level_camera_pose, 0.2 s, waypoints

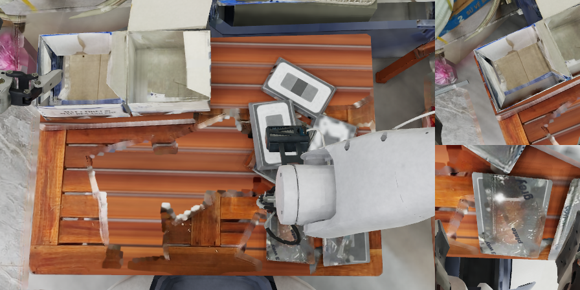R 126 927 116, -1 100 10, 100 1 3, 98. L -288 739 309, 28 59 76, 94 1 -35, 126. Camera 988, 0 97 23, 100 0 0
R531732279499600510600501503098 L428685327528559576594501465126

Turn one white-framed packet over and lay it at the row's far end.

R531729287499599511600501503098
